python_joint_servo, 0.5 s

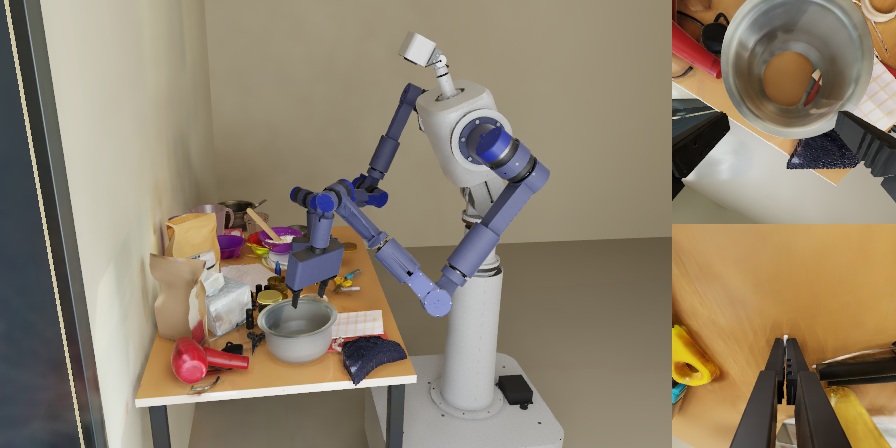R joints -43 95 55 -80 8 105 -44, 428 -110 13, -2 -7 -100, 98 -19 0, 2. L joints 28 80 -68 -99 -35 116 19, 479 359 185, 15 -21 -97, -80 -60 0, 81. Camera 560 1774 902, -10 -93 -34, -99 11 0
right.servo_j([-0.746, 1.653, 0.955, -1.388, 0.135, 1.831, -0.763])
right.gripper.move(0.002)
left.servo_j([0.487, 1.388, -1.191, -1.723, -0.605, 2.029, 0.330])
left.gripper.move(0.081)

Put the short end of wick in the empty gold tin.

right.servo_j([-0.717, 1.660, 0.963, -1.463, 0.148, 1.933, -0.755])
right.gripper.move(0.000)
left.servo_j([0.488, 1.392, -1.188, -1.724, -0.602, 2.029, 0.326])
left.gripper.move(0.082)
